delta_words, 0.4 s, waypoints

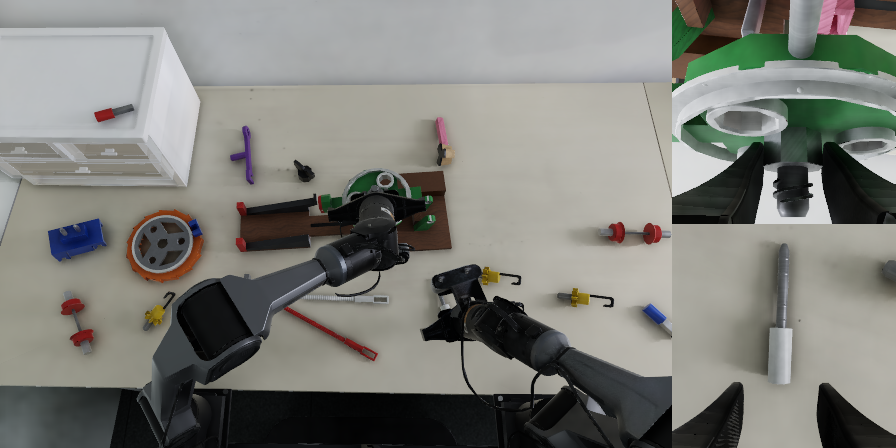R 182 925 181, -8 97 24, 96 1 28, 38. L 38 845 389, 4 73 68, -99 11 -6, 30. Camera 989, -4 93 37, 100 4 0

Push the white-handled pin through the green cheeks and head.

R right 2 down 8 near 4 tipaway 0 close 1 L left 9 up 1 away 1 tipaway 1 ccw 1 tipleft 6 close 30
